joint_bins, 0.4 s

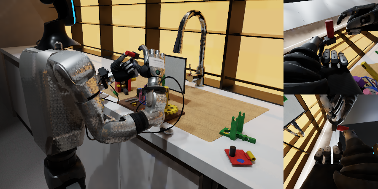R joints -21 -5 -14 13 -8 -68 17, 262 -63 243, 2 99 17, -35 16 -92, 32, tips -7 -72 142, -6 -120 144, 3 -82 91, 19 -84 92, 32 -91 85. L joints -29 32 -62 -22 -59 -44 37, 287 5 244, 16 -34 93, 98 -10 -20, 7, tips 0 92 134, 0 114 136, 6 89 85, 19 95 84, 32 100 78. Camera -221 -670 378, 60 73 -33, 77 -64 0

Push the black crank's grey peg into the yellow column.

128 128 128 128 128 128 128 96 128 128 128 128 128 128 128 128 128 128 128 128 128 128 128 127 125 128 126 127 129 132 0 128 128 128 128 128 128 128 128 128 128 128 128 128 128 128
